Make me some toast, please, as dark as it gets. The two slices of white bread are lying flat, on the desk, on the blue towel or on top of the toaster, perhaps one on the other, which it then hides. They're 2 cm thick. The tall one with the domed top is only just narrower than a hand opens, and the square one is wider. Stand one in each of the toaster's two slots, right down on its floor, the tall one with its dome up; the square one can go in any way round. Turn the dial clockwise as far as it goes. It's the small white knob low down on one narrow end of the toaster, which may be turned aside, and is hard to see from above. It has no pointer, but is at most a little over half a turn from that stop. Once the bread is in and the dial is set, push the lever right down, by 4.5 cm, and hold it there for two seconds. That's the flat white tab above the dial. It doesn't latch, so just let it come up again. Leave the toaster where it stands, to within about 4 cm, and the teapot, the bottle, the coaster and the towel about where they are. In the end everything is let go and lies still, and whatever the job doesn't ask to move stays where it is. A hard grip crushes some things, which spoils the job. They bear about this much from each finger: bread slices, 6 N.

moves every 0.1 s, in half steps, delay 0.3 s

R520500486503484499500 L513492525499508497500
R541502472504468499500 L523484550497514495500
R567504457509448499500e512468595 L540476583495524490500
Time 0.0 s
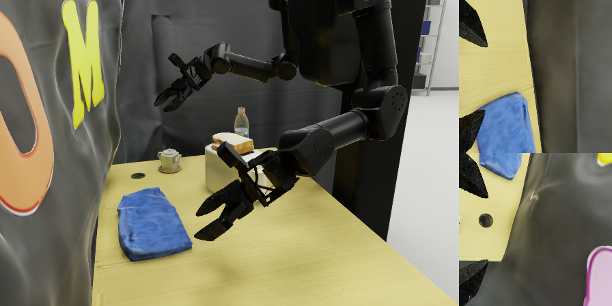C520 R426593613430559459450500587095e555551636 L474621450420559497496500600095e594553497

R587508447513434498500e505458609 L551470606494530487500e579476472
R595510450517428499500 L556466616494532487500e582468462
R596510446513430498500 L561470620492534485500
R594510447514430496500 L558470623494534485500
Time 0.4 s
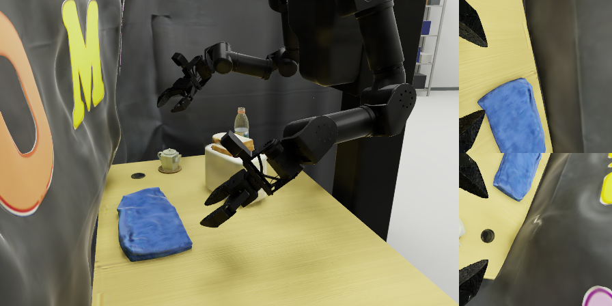C520 R436592604444560443428498569095e556548646 L479617461423563505508502600095e601552497

R592510447513430498500 L555466620494534485500
R588506445513430500500 L555466618494534487500
R588506445513430498500 L553464617496534488500
R585502442513430500500 L557466618496532486500
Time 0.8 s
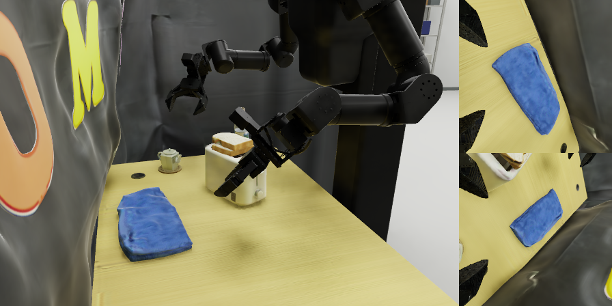C520 R456593592479566428403495524095e552541661 L491611484432571518530504595095e614546491

R583500442512430502500 L553464617494532487500
R583500442511430499500 L554462622496534488500
R581498441511430499500 L552460621496534488500
R558496452508446501500 L551460618495534490500
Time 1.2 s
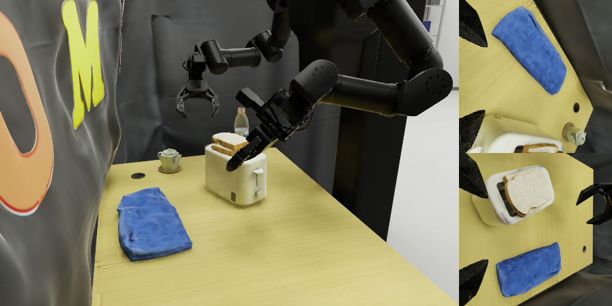C520 R473595582511572431402496480095e542537666 L500605503444578528549504587095e618543486

R539494458504460501500 L548458620495536490500
R516498478501480503500 L536466594496528492500
R502498488e477484507 L521472570497520495500
Re485482514 L509486535499510497500
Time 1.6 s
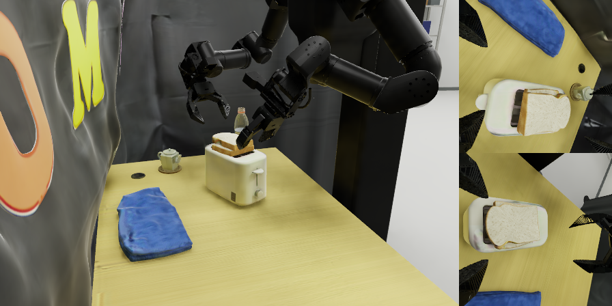C520 R491595571542576451424500435095e529537660 L514598529461585536569501572095e610542478

R497500508 L497492514
hold
hold
hold
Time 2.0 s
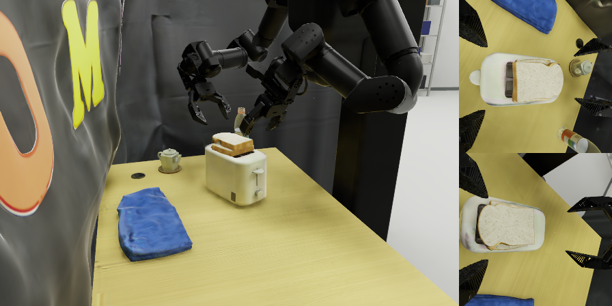C520 R493595569544577453428500431095e525536659 L518594540469587539577499564095e597545475

hold
R504516499
R509532499
R515540501
R515540499
R515536494
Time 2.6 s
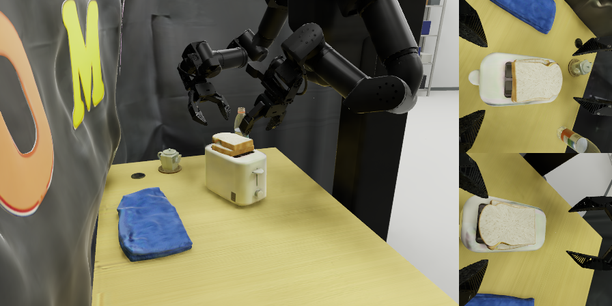C520 R493596569544577453428499431095e525536659 L518594541469587539577499564095e597545475

R516532489
R518530485
R518530485
R511518491501502498495
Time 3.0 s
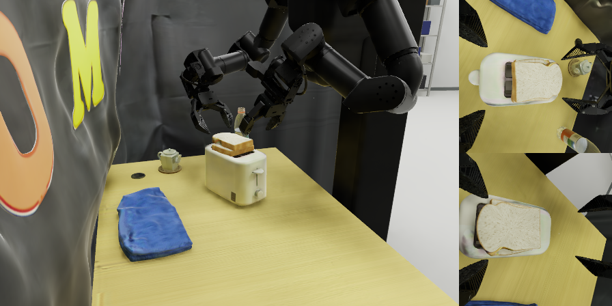C520 R495603568544577454428499431095e526537658 L518594541469587539577499564095e597545475

R505506497501502498495
R500500500501500498495e494494504
R500500500500500500495e494494504
R497500503
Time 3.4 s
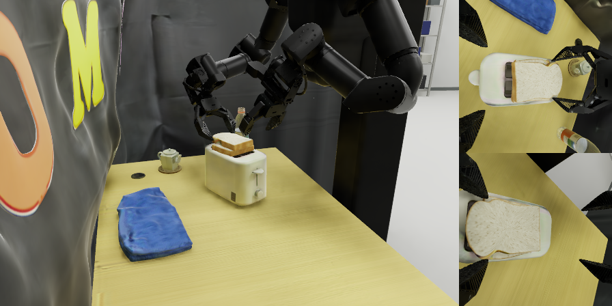C520 R498608566544577454428500431093e527539656 L518594541469587539577499564095e597545475

hold
hold
hold
hold
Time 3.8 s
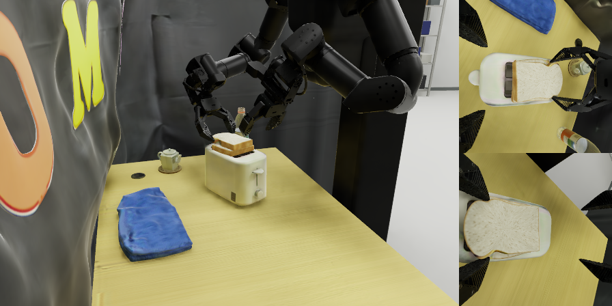C520 R498608566544577454427500431089e527538657 L518594541469587539577499564095e597545475

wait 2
R500476500
R497454501
R471448524499498504500
R450456547500496506500
R437470555503486522500
R441480550502478537500
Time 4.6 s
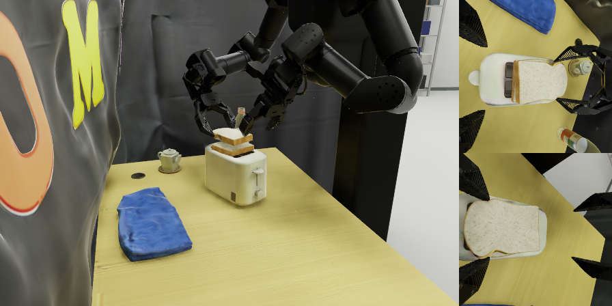C520 R497602567544577454428500431089e526537659 L518594541469587539577499564095e597545475

R449482544503468547500
R452484543505464554500
R456482538504462556500
R462484538504462556500
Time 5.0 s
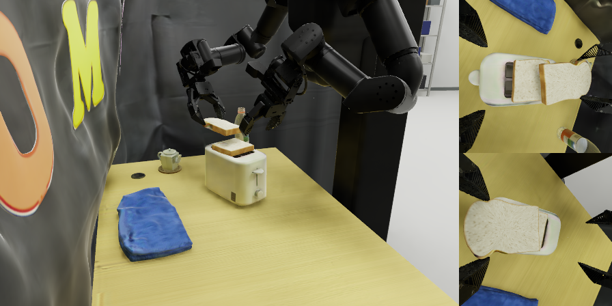C520 R487597576535585460438488422089e523531664 L518594541469587539577499564095e597545475

R464486538504462556500
R468488540505462554500
R468488538505462553500
R470488538505462553500
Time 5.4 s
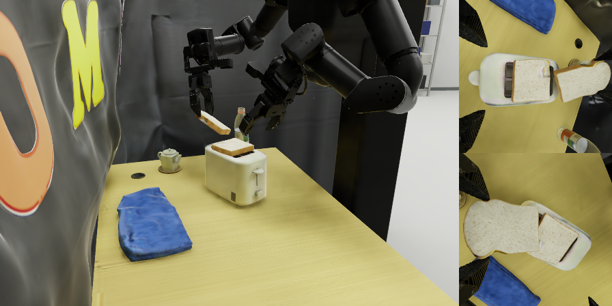C520 R477593583507594467470471409089e522523672 L518594541469587539577499564095e597545475

R470486538505462554500
R474488540505462553500
R476492540508462551500
R478494541508462551500
